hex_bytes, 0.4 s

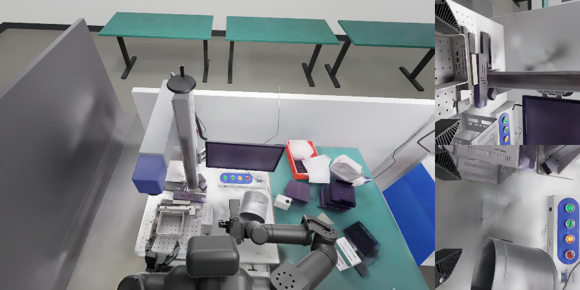R 99 1136 411, 0 88 47, 100 0 -1, 92. L -227 1132 344, 17 29 94, 98 -1 -17, 108. Camera 1323, 1 77 63, 100 -2 0

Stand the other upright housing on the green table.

86D5C28477DC80186326C800800800800800800000
